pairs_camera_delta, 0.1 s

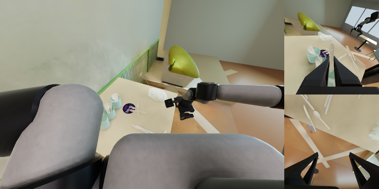R 232 111 523, -2 71 71, -1 -71 71, 90. L -330 38 544, 89 -14 43, 45 39 -80, 11. Base. Camera 682, 1 -69 -72

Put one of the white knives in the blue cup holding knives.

L: position x=+8 y=+44 z=+31 rotation rx=-1.1 ry=+0.7 rz=-2.5 grip=-3
